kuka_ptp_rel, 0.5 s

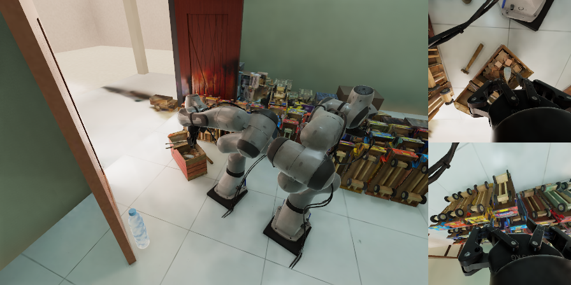R joints -5 -64 -7 -160 -2 126 -7, 350 -263 420, 50 -1 -86, 2 100 0, 88. L joints 62 -61 43 -164 40 109 -37, -83 492 243, -1 4 -100, -93 -36 0, 43. Camera -813 -302 980, 63 53 -56, 65 -76 0

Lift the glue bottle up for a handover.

L: PTP_REL {A1 1.20, A2 -0.39, A3 3.37, A4 -2.43, A5 4.35, A6 3.35, A7 -1.37}
L: GRIP(43.8)
